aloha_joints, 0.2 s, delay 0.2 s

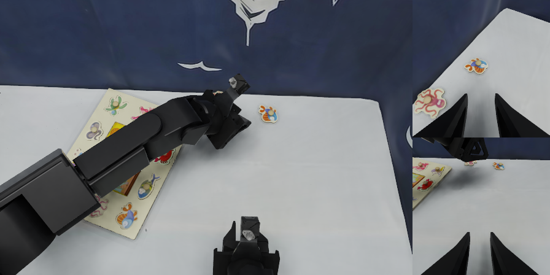R joints 18 9 45 -120 17 -43 45, 273 -80 78, 86 0 -51, 0 -100 0, 25. L joints 41 -13 -59 76 41 -8 -39, 504 -81 73, 42 -67 -62, -84 -54 1, 34. Camera 96 -21 747, 47 1 -88, 3 -100 0
[0.716, -0.224, -1.023, 1.332, 0.721, -0.132, -0.681, 0.34, 0.317, 0.158, 0.780, -2.100, 0.295, -0.747, 0.794, 0.25]

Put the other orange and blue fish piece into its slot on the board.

[0.733, -0.190, -1.021, 1.273, 0.703, -0.130, -0.663, 0.35, 0.309, 0.156, 0.777, -2.100, 0.293, -0.746, 0.796, 0.26]
